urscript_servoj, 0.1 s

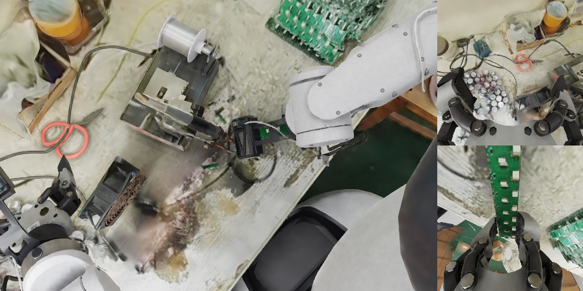R joints -37 -49 1 -113 -46 23 84, 257 -137 53, 6 -9 -99, 82 -56 10, 29. L joints 89 -84 -93 -128 79 -6 -65, 455 252 261, 81 -9 -59, -13 -99 -3, 121. Camera 221 100 1002, 11 -11 -99, -70 -71 0
servoj([-0.6421, -0.8602, 0.0251, -1.9711, -0.8083, 0.3946, 1.4674]) # right
rq_move(195) # right
servoj([1.5549, -1.4620, -1.6318, -2.2273, 1.3756, -0.1086, -1.1330]) # left
rq_move(0) # left

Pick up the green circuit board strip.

servoj([-0.5745, -0.8625, -0.0025, -1.9481, -0.7735, 0.1827, 1.4552]) # right
rq_move(255) # right
